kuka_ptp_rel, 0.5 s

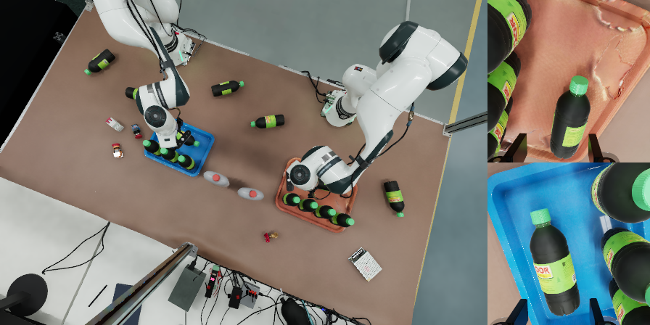R joints 16 13 18 -114 -12 118 -35, 476 -244 183, -6 -16 -98, 97 -26 -2, 61. L joints -10 3 -8 -130 24 116 39, 456 469 179, -14 40 -91, -94 -34 0, 60. Camera 647 178 1193, -16 -5 -99, -36 93 1

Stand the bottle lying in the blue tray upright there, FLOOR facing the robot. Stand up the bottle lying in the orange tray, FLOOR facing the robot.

R: PTP_REL {A1 2.27, A2 3.50, A3 0.77, A4 0.54, A5 -3.30, A6 1.98, A7 -0.62}
R: GRIP(60.4)
L: PTP_REL {A1 -1.04, A2 1.72, A3 -0.53, A4 -3.50, A5 4.84, A6 3.84, A7 -1.70}
L: GRIP(59.9)
